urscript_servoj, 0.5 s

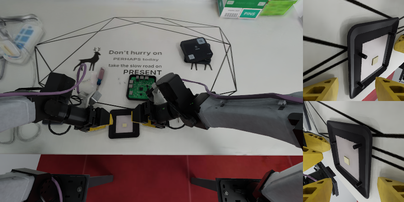R joints 45 106 49 5 -37 55, 213 48 34, -8 78 -62, 3 -62 -78, 52. L joints -9 85 33 -30 42 -18, 203 165 27, 1 -67 -74, 9 -74 67, 41. Camera 54 2 555, 41 1 -91, 2 -100 0
servoj([0.7878, 1.8468, 0.8554, 0.0931, -0.6514, 0.9545]) # right
rq_move(116) # right
servoj([-0.1585, 1.4756, 0.5760, -0.5160, 0.7301, -0.3087]) # left
rq_move(144) # left

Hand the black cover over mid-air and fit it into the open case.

servoj([0.8246, 1.9074, 0.8928, 0.1298, -0.6242, 1.0004]) # right
rq_move(113) # right
servoj([-0.2513, 1.5057, 0.5436, -0.3845, 0.6956, -0.4276]) # left
rq_move(145) # left
